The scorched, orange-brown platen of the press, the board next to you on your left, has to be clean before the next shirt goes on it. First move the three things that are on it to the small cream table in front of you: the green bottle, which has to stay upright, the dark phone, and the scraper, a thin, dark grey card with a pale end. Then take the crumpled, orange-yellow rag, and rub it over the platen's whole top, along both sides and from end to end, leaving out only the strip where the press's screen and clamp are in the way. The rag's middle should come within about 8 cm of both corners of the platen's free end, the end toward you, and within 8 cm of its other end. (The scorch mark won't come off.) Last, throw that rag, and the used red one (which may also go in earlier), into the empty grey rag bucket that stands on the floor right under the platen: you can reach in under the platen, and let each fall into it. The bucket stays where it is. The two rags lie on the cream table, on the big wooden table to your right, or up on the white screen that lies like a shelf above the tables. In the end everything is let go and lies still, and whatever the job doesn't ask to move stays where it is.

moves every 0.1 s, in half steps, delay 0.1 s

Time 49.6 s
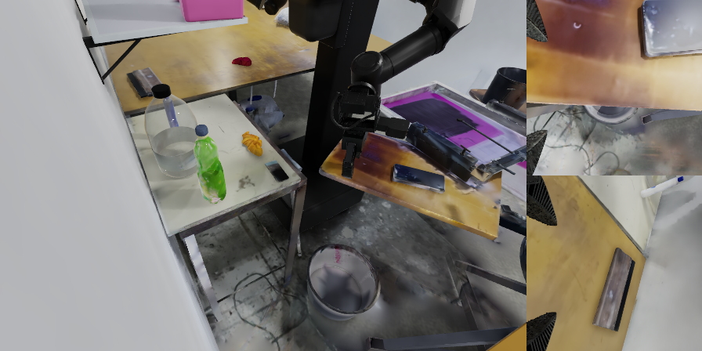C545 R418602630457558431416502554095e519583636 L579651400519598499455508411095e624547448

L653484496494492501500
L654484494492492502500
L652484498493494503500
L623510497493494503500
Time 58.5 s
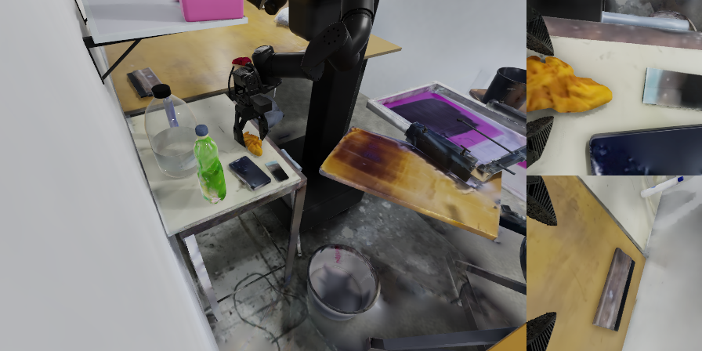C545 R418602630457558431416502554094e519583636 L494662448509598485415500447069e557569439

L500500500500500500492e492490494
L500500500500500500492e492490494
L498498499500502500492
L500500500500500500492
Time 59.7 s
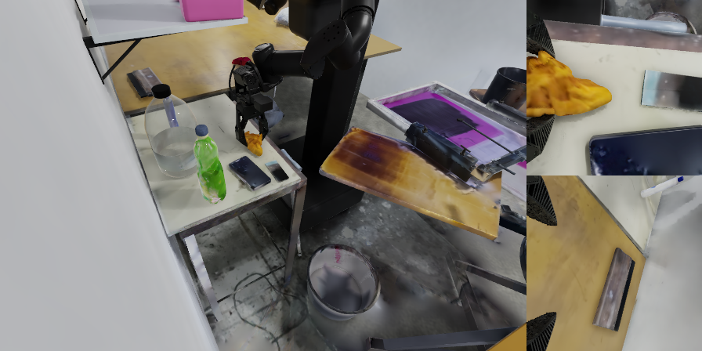C545 R418602630457558431416502554094e519583636 L495658448510598486415501447064e560564436

L550410469500514500500
L582422447502528501500
L604442438503540502500
L627460425500540500500
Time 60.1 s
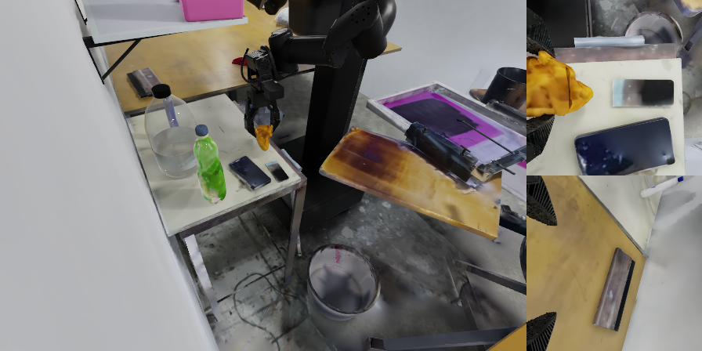C545 R418602630457558431416502554094e519583636 L510644439506599486407500464064e576550428

L627466425500540500500
L631480425499536497500
L633486424498532499500
L636504429499524497500
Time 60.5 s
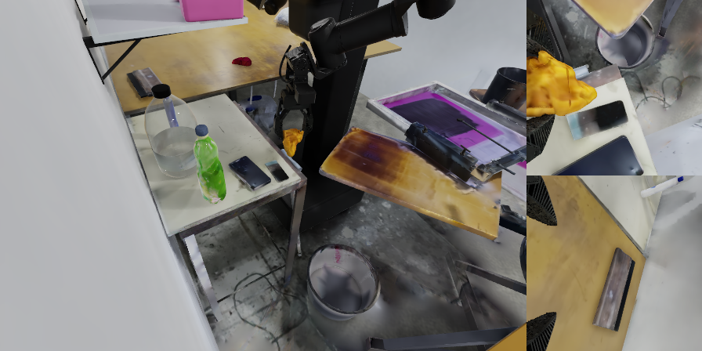C545 R418602630457558431416502554094e519583636 L530639427501599485401499489064e600529427

L642516428501516496500
L617540442501510496500
L598560453501504496500
L557564481
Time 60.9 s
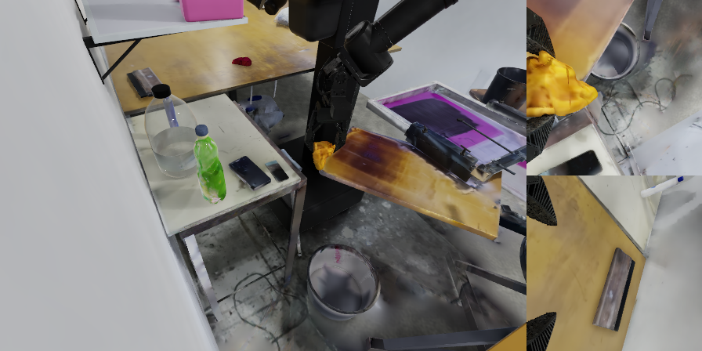C545 R418602630457558431416502554094e519583636 L553644414499599485400499501064e611515432

L530558492
L504534501
L504512501
hold
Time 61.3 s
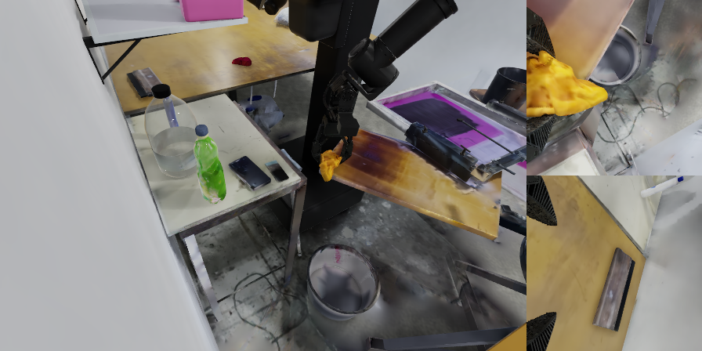C545 R418602630457558431416502554094e519583636 L559653413500599486400500501064e609519431

hold
hold
L520504489500502500508
L535506481
L572504459496498499500
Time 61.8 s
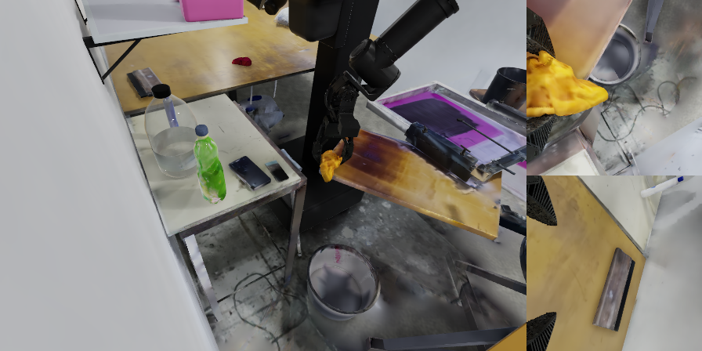C545 R418602630457558431416502554094e519583636 L560654412499599486400500502064e610518431

L590502450493498500500
L610502442491496496500
L609502444491498496500
L610500442492498497500
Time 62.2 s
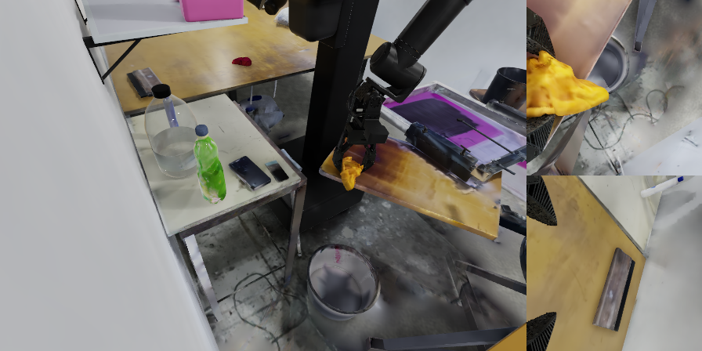C545 R418602630457558431416502554094e519583636 L576654402499598481400499501064e613513433

L612500443492498497500
L612498439491496496500e494486498
L612500443491496496500e491492496
L613498442491498496500
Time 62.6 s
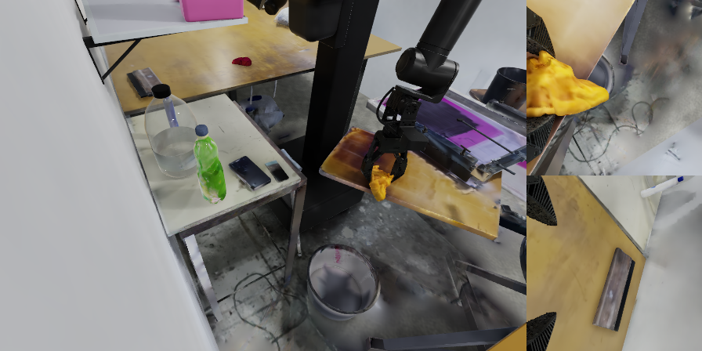C545 R418602630457558431416502554094e519583636 L597654390499597475400499500064e613510434

L612498443489498498500
L611498445489498498500
L612500446491498496500
L612498446489498498500
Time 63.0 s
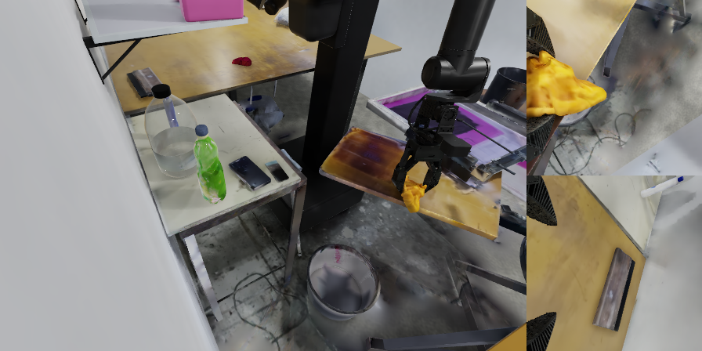C545 R418602630457558431416502554094e519583636 L617654378500595468400499499064e613512433

L610498447489498498500
L612496446489498495500
L611496445488498496500
L607498450489498498500
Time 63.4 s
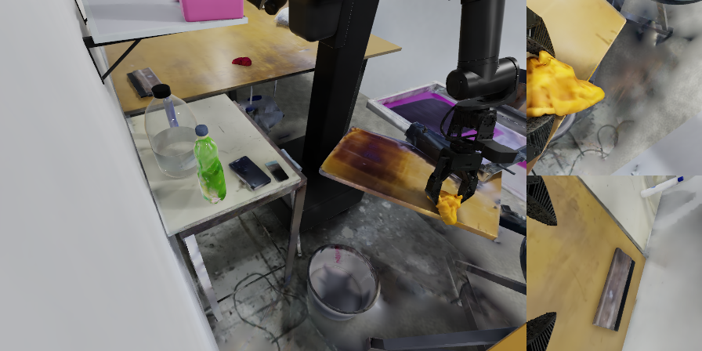C545 R418602630457558431416502554094e519583636 L640653365500591459400498497064e611523432

L605498453491498496500
L577498466492500494500
L552498480497502493500
L526500494
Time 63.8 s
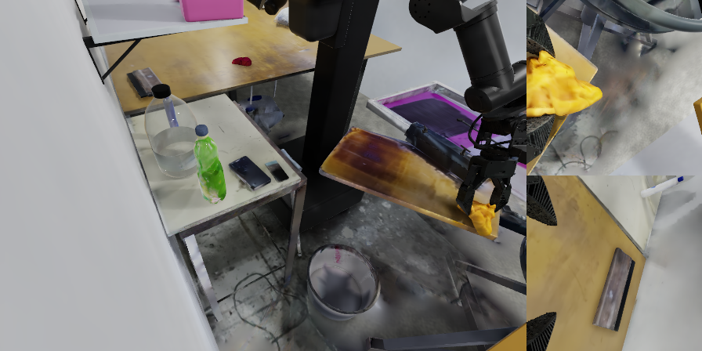C545 R418602630457558431416502554094e519583636 L655653358501589455400499496064e609535432

L512498496
hold
hold
hold
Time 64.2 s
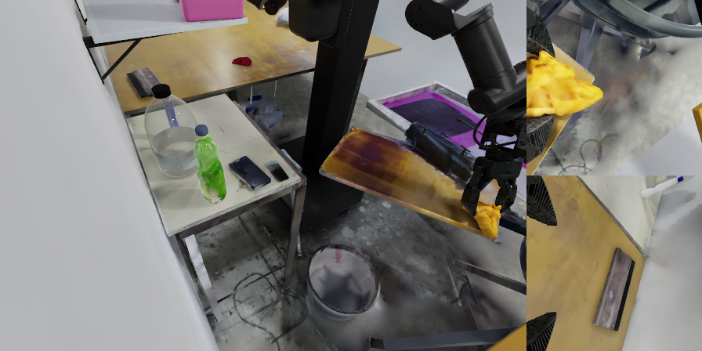C545 R418602630457558431416502554094e519583636 L656652358502589455400500496064e609537432

L491502516
L483502532503502499500
L462502562508502503500
L450502580511502502500
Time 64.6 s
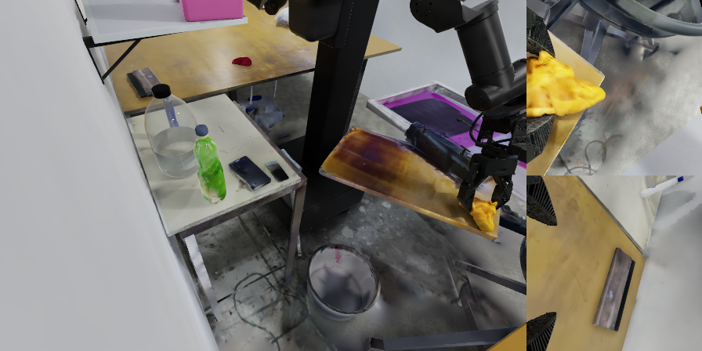C545 R418602630457558431416502554094e519583636 L655653363503590457400502498064e610531432

L439504596514500505500
L431506603514502505500
L432508613515502503500
L434504607514502505500
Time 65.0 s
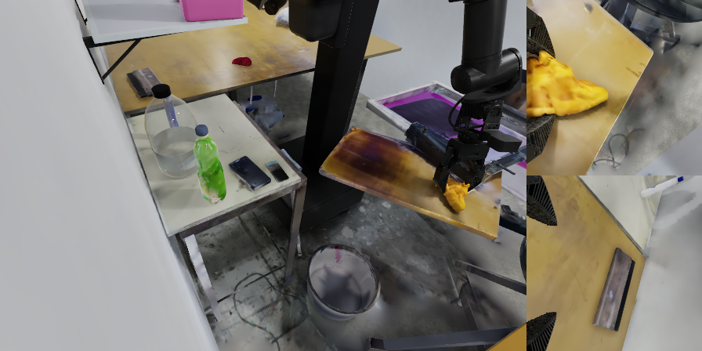C545 R418602630457558431416502554094e519583636 L644654385502594466400502500064e613516433

L436502607512502504500e490458500
L441502607512502501500e487464498
L443502614513502499500
L445500612512502501500
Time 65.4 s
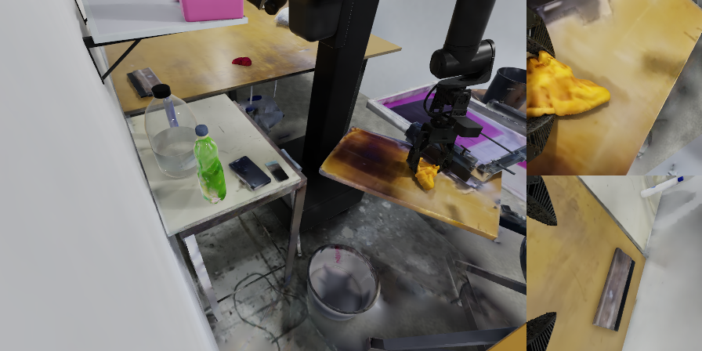C545 R418602630457558431416502554094e519583636 L633654404500596473400501502064e612509433

L441500610511500502500
L443500611512500501500
L445498612510500500500
L445498612510500500500
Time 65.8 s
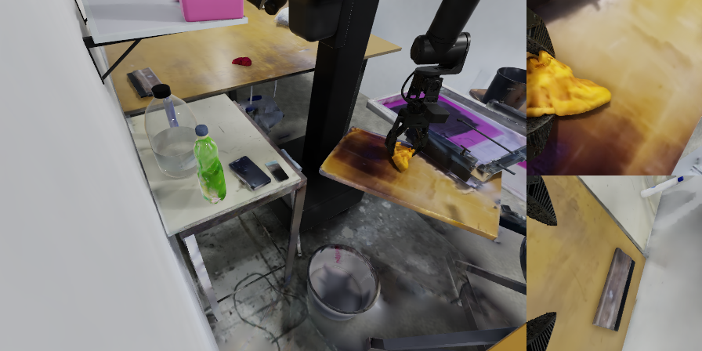C545 R418602630457558431416502554094e519583636 L620654428500598480400500503064e611506433

L442500613510502500500e488518489
L438502611509504501500e486530485
L431502608507506500500
L427500605506506499500
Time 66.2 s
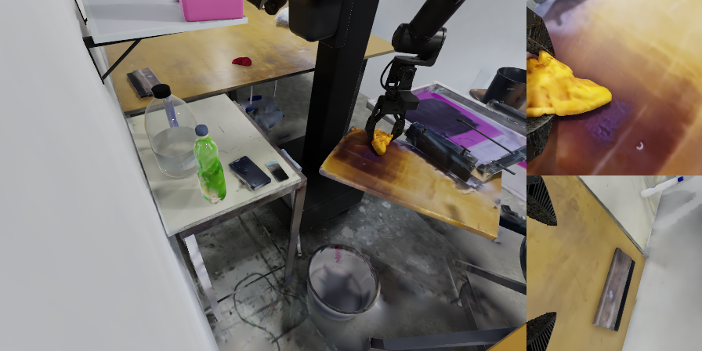C545 R418602630457558431416502554094e519583636 L609654449500599485400501506064e610511432

L427500593503506502500
L438500583503506502500
L455502537
L460502499503502499500
